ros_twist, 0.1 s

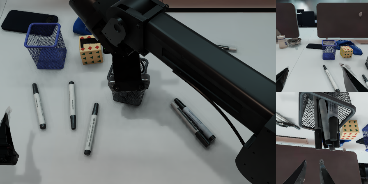R 431 20 173, 63 -5 -77, -1 100 -8, 24. L 247 291 159, 100 -3 -1, -3 -100 1, 88. Camera -24 -16 687, 53 3 -85, 1 -100 -2

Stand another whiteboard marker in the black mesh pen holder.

right_twist: {linear: {x: -0.099, y: -0.069, z: 0.032}, angular: {x: 0.82, y: 0.05, z: -0.74}}
right_gripper: {position: 0.024}
left_twist: {linear: {x: 0.000, y: 0.000, z: 0.000}, angular: {x: 0.00, y: 0.00, z: 0.00}}
left_gripper: {position: 0.088}
